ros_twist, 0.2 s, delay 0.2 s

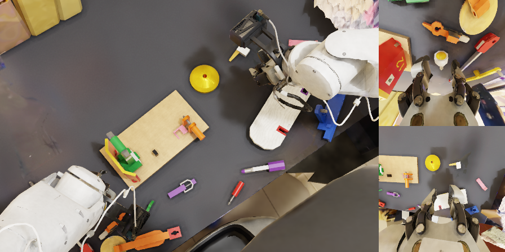R 421 -280 177, 50 8 -86, 17 -99 0, 29. L 391 179 44, 6 2 -100, -43 90 -1, 48. Camera 208 46 1001, 22 -15 -96, -56 -83 0

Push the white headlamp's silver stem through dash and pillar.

right_twist: {linear: {x: 0.000, y: 0.000, z: 0.000}, angular: {x: 0.00, y: 0.00, z: 0.00}}
right_gripper: {position: 0.029}
left_twist: {linear: {x: -0.003, y: 0.000, z: -0.026}, angular: {x: 0.00, y: 0.00, z: 0.00}}
left_gripper: {position: 0.048}
